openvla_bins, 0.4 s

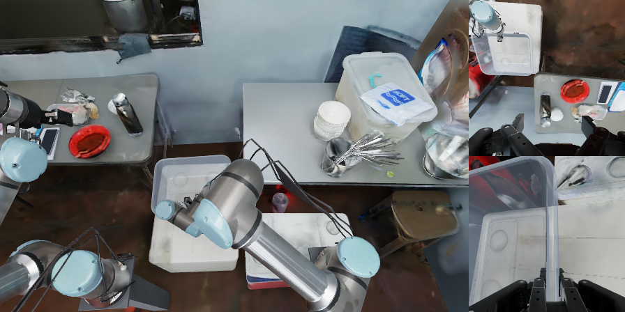R -198 272 1287, 20 23 95, 7 97 -25, 18. L -528 -94 785, -3 9 100, -100 7 -4, 87. Camera 1799, -1 -55 -84

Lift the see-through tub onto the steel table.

113 60 52 125 142 150 0 128 128 128 128 128 128 254
